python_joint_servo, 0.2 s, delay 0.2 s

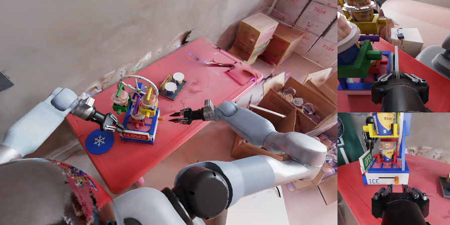R joints -115 24 61 91 54 13 -49, 378 -412 62, 64 64 -42, 71 -71 -1, 29. L joints -29 -84 72 -56 -48 -4 77, 423 -170 111, -50 -50 -71, -71 70 0, 11. Camera -22 -100 883, 44 -33 -83, -59 -81 0
right.servo_j([-2.015, 0.413, 1.070, 1.592, 0.949, 0.232, -0.850])
right.gripper.move(0.029)
left.servo_j([-0.503, -1.463, 1.252, -0.979, -0.839, -0.078, 1.342])
left.gripper.move(0.011)

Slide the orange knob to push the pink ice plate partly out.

right.gripper.move(0.030)
left.servo_j([-0.609, -1.224, 1.293, -1.407, -0.881, 0.151, 1.049])
left.gripper.move(0.000)
